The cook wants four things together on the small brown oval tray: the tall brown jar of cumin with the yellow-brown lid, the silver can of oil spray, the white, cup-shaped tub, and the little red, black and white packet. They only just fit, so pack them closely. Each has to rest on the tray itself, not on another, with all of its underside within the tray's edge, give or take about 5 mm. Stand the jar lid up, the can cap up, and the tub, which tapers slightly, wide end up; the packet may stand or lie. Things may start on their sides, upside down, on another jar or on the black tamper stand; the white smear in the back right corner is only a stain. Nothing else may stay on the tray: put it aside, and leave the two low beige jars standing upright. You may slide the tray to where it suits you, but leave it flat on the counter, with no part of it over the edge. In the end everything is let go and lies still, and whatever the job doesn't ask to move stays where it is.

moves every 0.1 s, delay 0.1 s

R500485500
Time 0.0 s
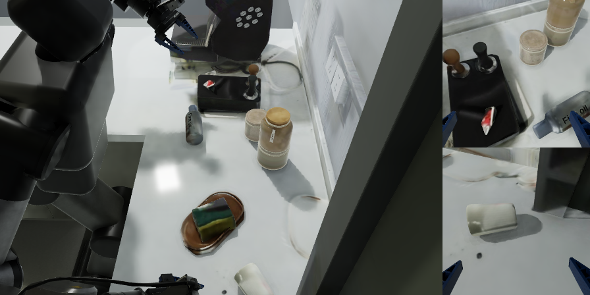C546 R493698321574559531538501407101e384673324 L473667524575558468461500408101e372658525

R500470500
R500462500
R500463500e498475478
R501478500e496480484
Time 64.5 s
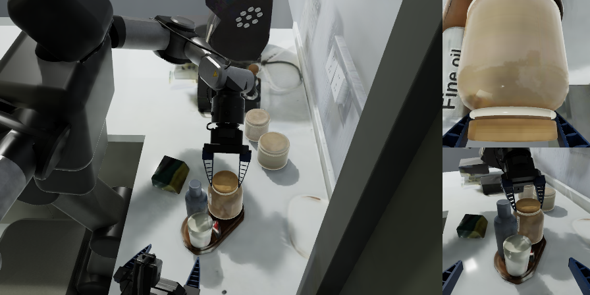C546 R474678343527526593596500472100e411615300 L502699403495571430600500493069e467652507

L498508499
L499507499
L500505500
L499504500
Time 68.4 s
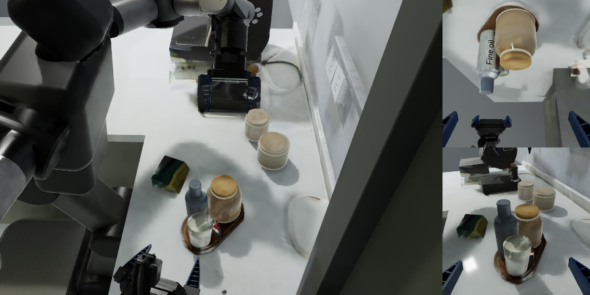C546 R474678343527526593596500472100e411615300 L504668442495571430600500492100e455633529

hold
hold
hold
hold
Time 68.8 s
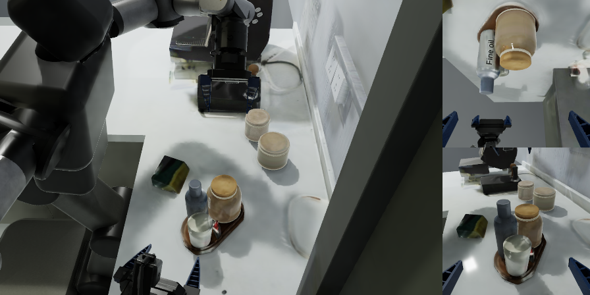C546 R474678343527526593596500472100e411615300 L504668442495571430600500492100e455633529

done
